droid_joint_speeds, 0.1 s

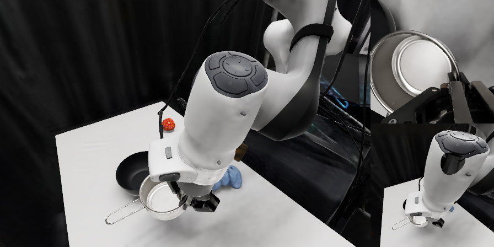R joints 18 27 0 -112 -23 137 12, 597 145 139, 7 -23 -97, -39 89 -24, 6. Camera 723 355 533, -44 -70 -56, -83 55 -3

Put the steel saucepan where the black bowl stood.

[0.01, 0.26, -0.03, 0.07, -0.07, 0.18, 0.03, 1.00]
